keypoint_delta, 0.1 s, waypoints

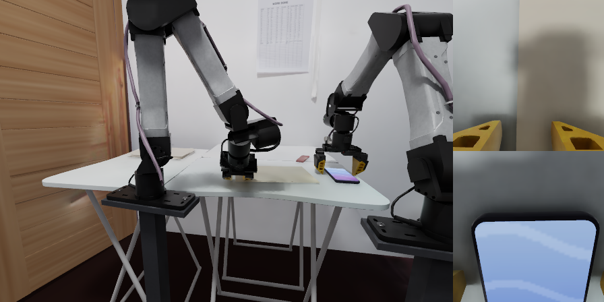R 378 208 677, 2 100 6, 98 -1 -19, 94. L 35 207 613, 2 75 66, 100 2 -5, 32. Camera 221, 0 20 98, 100 0 0

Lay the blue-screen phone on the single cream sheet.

R500499498535501489465501503 L500500500467500501531501497
